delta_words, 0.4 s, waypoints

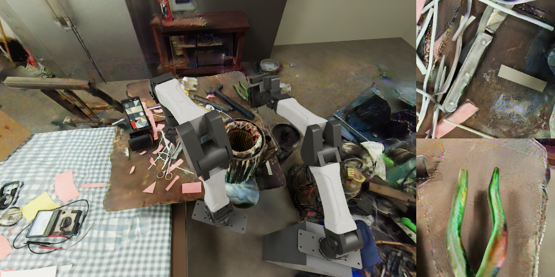R 217 703 667, -32 57 76, 92 -1 40, 28. L -115 596 354, 6 100 -1, 100 -6 6, 31. Camera 728, -1 84 54, 100 1 0

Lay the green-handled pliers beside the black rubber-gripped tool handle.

R left 1 down 10 away 4 tipleft 1 close 28 L left 40 down 5 near 25 cw 10 tipleft 2 open 1
